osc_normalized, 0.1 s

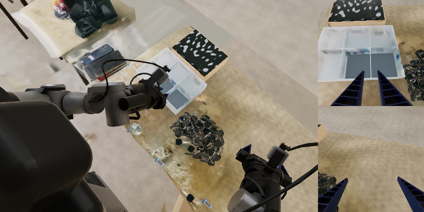R 530 -326 112, 76 21 -61, 27 -96 0, 103. L 452 75 73, 71 -1 -70, -1 -100 1, 29. Camera 173 -202 958, 24 26 -94, 74 -67 0

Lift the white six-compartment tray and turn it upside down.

[0.000, 0.000, 0.000, 0.000, 0.000, 0.000, -1.00, 0.007, -0.002, -0.014, 0.000, 0.005, 0.013, 0.41]
